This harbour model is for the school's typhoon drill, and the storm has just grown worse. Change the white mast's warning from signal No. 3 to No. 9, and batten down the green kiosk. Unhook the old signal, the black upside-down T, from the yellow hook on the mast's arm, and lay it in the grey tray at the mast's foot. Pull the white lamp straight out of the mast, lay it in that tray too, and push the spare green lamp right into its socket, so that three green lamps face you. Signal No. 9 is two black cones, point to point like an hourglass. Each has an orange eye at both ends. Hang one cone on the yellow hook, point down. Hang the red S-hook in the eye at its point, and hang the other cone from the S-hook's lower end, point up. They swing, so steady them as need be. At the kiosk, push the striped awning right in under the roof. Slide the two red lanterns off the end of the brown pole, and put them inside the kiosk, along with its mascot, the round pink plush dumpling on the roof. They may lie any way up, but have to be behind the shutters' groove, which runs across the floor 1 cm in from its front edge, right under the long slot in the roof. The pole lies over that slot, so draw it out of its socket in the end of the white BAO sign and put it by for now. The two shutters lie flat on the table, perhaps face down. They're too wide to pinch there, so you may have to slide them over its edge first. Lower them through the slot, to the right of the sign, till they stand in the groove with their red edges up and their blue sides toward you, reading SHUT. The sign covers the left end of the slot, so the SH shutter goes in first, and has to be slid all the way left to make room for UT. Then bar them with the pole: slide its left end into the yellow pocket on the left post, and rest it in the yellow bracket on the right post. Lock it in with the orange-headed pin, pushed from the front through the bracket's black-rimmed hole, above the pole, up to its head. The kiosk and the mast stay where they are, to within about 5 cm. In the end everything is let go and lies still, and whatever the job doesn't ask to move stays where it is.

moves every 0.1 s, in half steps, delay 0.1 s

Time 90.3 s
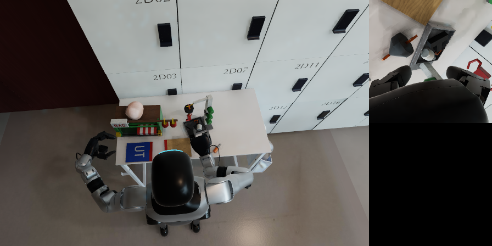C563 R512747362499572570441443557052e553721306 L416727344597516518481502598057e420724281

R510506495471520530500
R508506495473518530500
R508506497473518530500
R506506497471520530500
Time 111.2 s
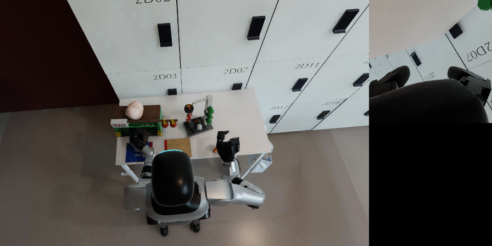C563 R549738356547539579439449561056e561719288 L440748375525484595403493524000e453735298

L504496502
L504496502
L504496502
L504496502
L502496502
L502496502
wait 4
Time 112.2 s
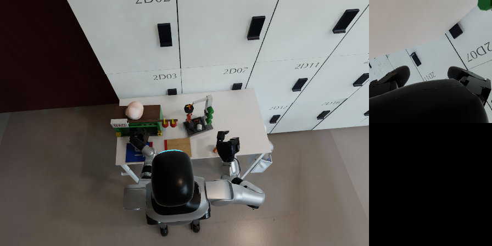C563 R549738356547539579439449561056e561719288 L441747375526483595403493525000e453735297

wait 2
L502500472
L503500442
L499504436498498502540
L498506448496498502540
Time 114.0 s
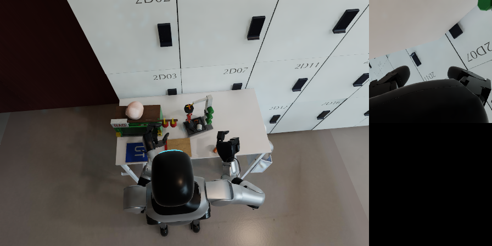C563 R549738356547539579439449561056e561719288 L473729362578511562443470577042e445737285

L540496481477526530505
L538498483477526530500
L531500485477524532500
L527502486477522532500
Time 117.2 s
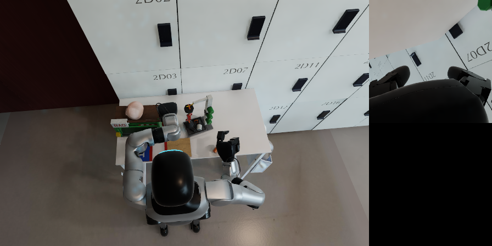C563 R549738356547539579439449561057e561719288 L483726375510599500500500600043e451691331

L485496513502490496500
L487496513502490496500
L487496511502490496500
L487494511502490494500
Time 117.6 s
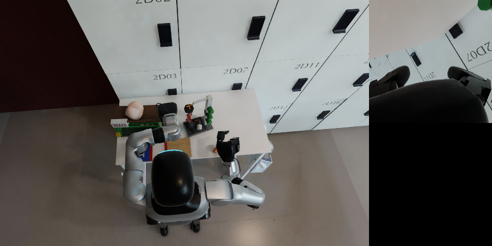C563 R549738356547539579439449561057e561719288 L482727375509600500499500600043e451691331

L491494509502492494500
L494498505502494496500
L494498503
L498500502
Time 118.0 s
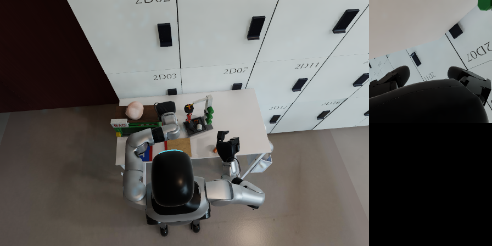C563 R549738356547539579439449561057e561719288 L481726376512599502495499600043e451691331

hold
hold
hold
hold
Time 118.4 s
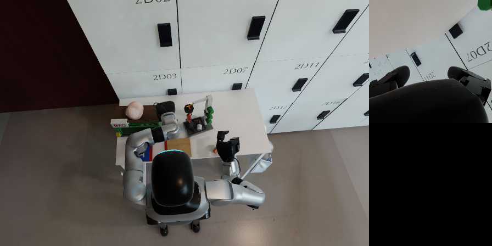C563 R549738356547539579439449561057e561719288 L481726376512599502495498600043e451692331

L502512500
L504522500
L504526500
L504514500
L504510500
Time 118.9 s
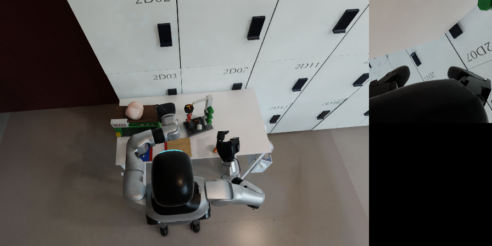C563 R549738356547539579439449561057e561719288 L481730376512599502495499600043e451694330

L504512500
L506516500
L506516500
L504516500
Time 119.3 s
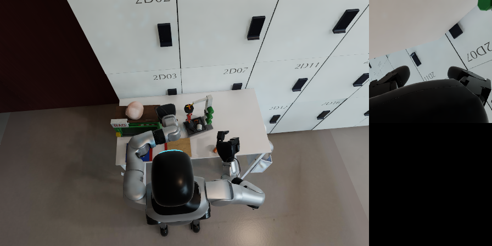C563 R549738356547539579439449561057e561719288 L482732376512599502495499600043e452696330

L504512500
L504504500500502500460
L504500500500502500460
L502500498500502500469
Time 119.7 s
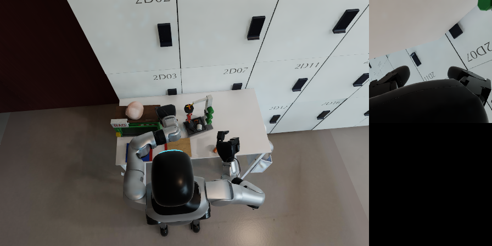C563 R549738356547539579439449561057e561719288 L482734377512599502494498600031e452697330

L502500498500500500474
L502500498500502500474
L500500500500500502474
hold
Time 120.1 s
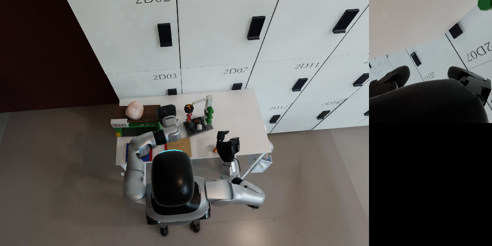C563 R549738356547539579439449561057e561719288 L482734376512599502495498600031e452697330

hold
hold
hold
L502496500
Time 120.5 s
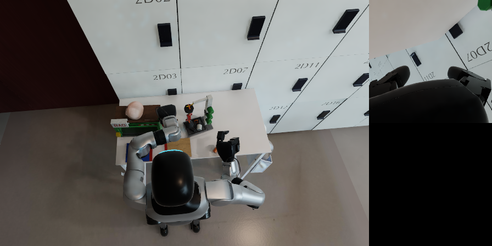C563 R549738356547539579439449561057e561719288 L482734377511599502495498600031e452697330

L502494500
L508496501
L514498499
L522500500
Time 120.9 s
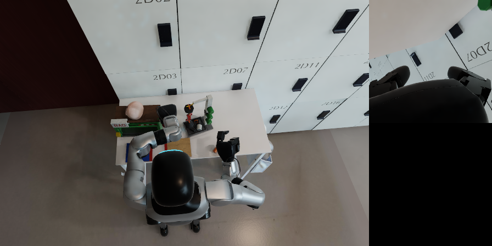C563 R549738356547539579439449561057e561719288 L483733376511599502495498600031e454697330

L526500500
L528500502500498496490
L528500504501498492490
L526498504501498482490
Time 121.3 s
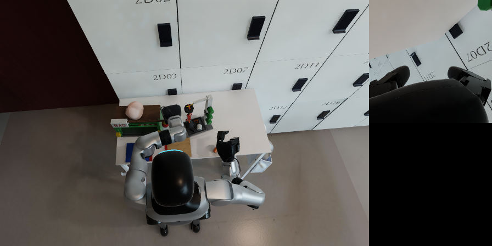C563 R549738356547539579439449561057e561719288 L488733376513599502495499600031e458697330

L524496504502500476490
L520498502502500476490
L520496502502502478490
L518496503502500480490
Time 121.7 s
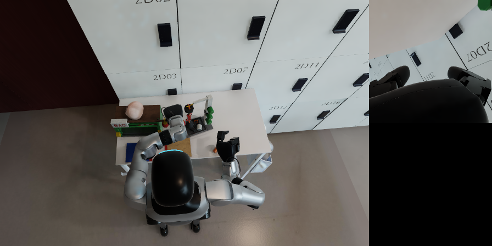C563 R549738356547539579439449561057e561719288 L492733377525597502494499600031e458700329

L518496501502500480490
L518498501502500480490
L516498499501502484490
L512496501503502490490
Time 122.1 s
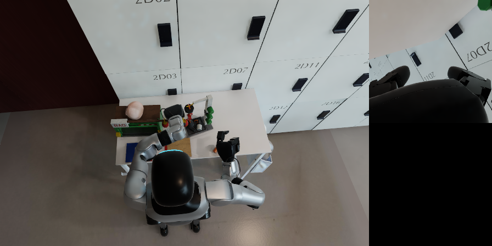C563 R549738356547539579439449561057e561719288 L494733377535594503493500600031e458702329

L506498500
hold
L504500498
L504500498
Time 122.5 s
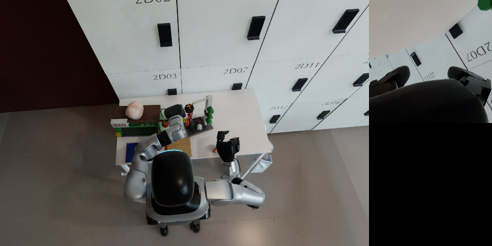C563 R549738356547539579439449561057e561719288 L495733377536593503493499600031e457702329

hold
hold
hold
hold
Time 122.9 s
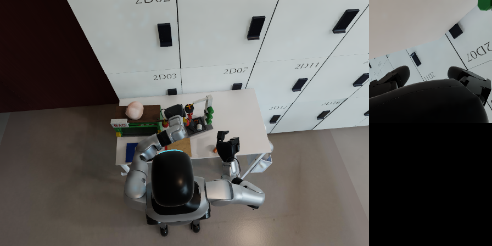C563 R549738356547539579439449561057e561719288 L495733377537593504494499600031e456703328

hold
L497492488506504495490
L494482477511508489490
L492478473513508487490
L494478479513506489490
L495484484509506491490
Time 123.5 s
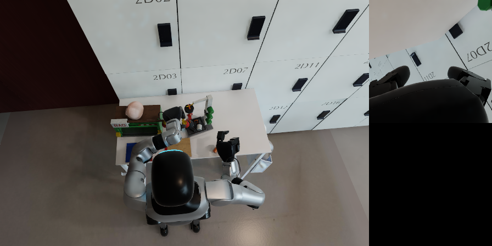C563 R549738356547539579439449561057e561719288 L494731373543590507498493600031e452706327

L493486487509504493490
L493488487507504493490
L493488487507502493490
L493488489507502493490
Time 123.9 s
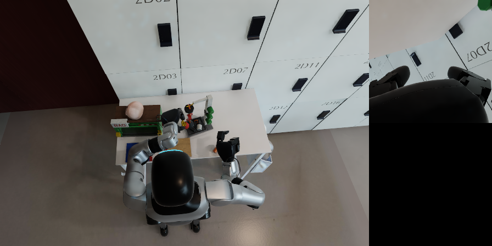C563 R549738356547539579439449561057e561719288 L493729370548587509500489599031e448709326

L497492494504502494490
L496494498
L498498502
L496498502
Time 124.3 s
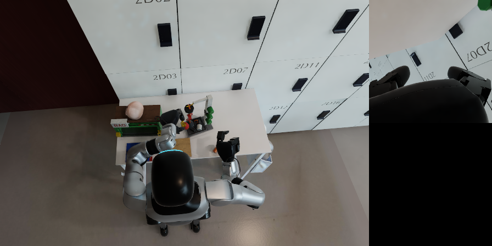C563 R549738356547539579439449561057e561719288 L493728369550586511501487599031e447710325

L496500502
L496500502
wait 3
L488492481507504493490
L475484462511508483490
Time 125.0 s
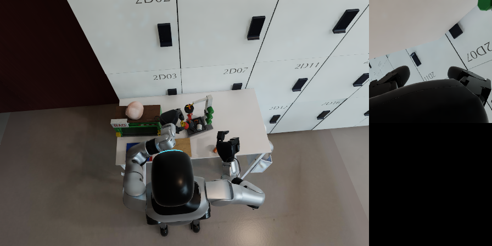C563 R549738356547539579439449561057e561719288 L492728369551585511501487599030e444711323

L458482450514510475490
L452480450515512469490
L455482458512512473490
L454486470508510475490
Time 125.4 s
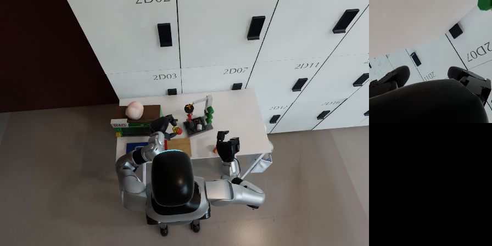C563 R549738356547539579439449561057e561719288 L482728361561578514502482598030e433716315

L446498477502506476490
L439506481498502478490
L439508487496500478490
L439512491494496477490
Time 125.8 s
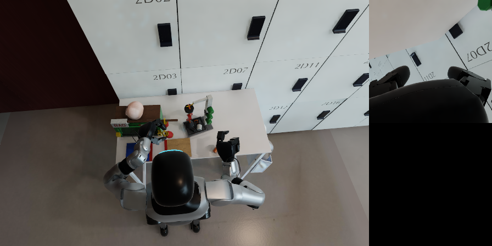C563 R549738356547539579439449561057e561719288 L469729357572568514499482598030e422719301

L434518495492492479490
L434522493488486479490
L435528489482480476490
L455520490485484483490
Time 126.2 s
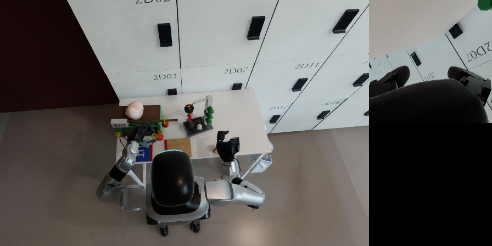C563 R549738356547539579439449561057e561719288 L456735355578561516487490599030e418720290

L467520485485480483490
L474524478482476480490
L478530474478468478490
L486526477478466478490
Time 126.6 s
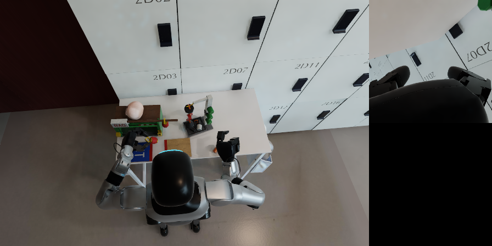C563 R549738356547539579439449561057e561719288 L450739353580555523472502596030e419723285

L491526483478466478490
L491528485478466480490
L493528491480466480490
L495528494480468480490
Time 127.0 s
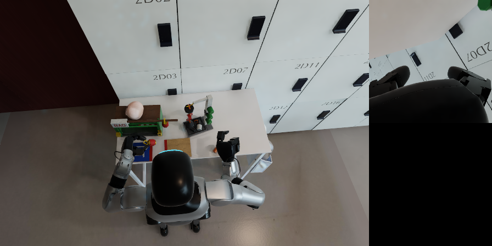C563 R549738356547539579439449561057e561720288 L448743352580549535452516586030e424728283

L494530502480468478490
L492532505480466478490
L493530513482464478490
L495528518482466478490
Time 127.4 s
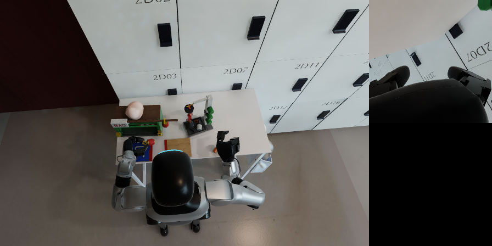C563 R549738356547539579439449561057e561720288 L445748354576543549437531571030e432732285

L496526522484466477490
L498526522484466477490
L502526524486466475490
L504524528486468477490
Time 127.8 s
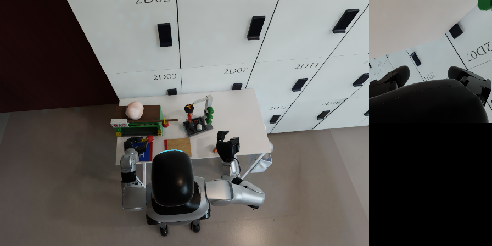C563 R549738356547539579439449561057e561720288 L444751359569537563428546552030e441735291

L506522529488470477490
L506518529488472479490
L512516529491480485490
L513512531495490492490
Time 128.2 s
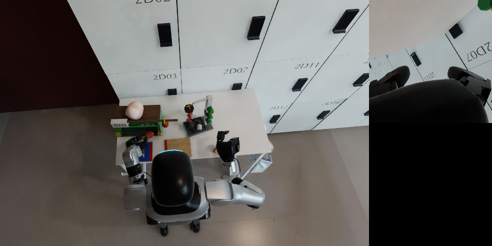C563 R549738356547539579439449561057e561720288 L443754365559533573426558534030e449735298

L519510538
L526508546
L532508553
L532510555
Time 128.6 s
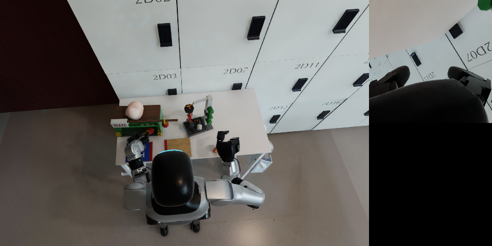C563 R549738356547539579439449561057e561720288 L444756372557533575425559530030e450732304

L527506536
L523506532502506500490
L523502534502506500490
L522498530502506500490
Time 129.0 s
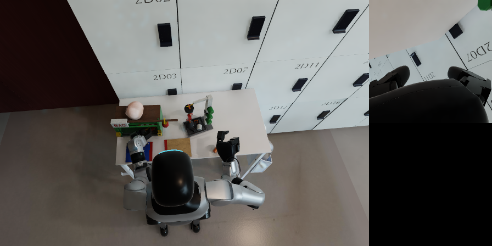C563 R549738356547539579439449561057e561720288 L446758378557534575426560529030e451729309

L520498526502506500490
L518498524504506500490
L518496526504506500490
L516496521504506502490
